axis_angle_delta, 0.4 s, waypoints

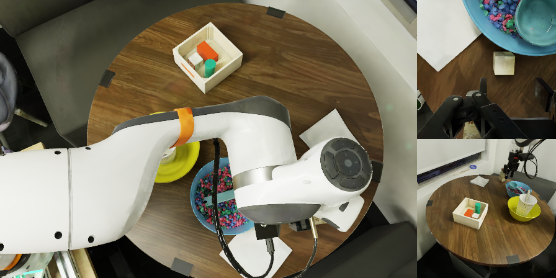R 638 -216 83, 0 0 -100, 33 94 0, 58. Camera 442 -228 827, 14 27 -95, 89 -46 0

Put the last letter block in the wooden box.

position: -0.5 0.2 -5.8; rotation: -0.55 0.31 0.77 0.2; gripper: 5.8
